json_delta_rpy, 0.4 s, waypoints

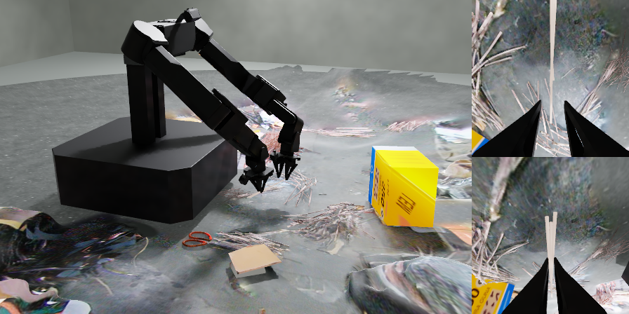R 391 -51 119, 6 15 -99, -94 34 0, 9. L 442 94 125, -8 -20 -98, -94 33 1, 36. Camera 901 -1732 893, -32 88 -34, 94 34 0

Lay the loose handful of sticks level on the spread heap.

{"right": {"grip": 0.00}, "left": {"position": {"x": 0.3, "y": -1.9, "z": -13.9}, "rotation": {"roll": 0.4, "pitch": -0.3, "yaw": -0.2}, "grip": 0.35}}
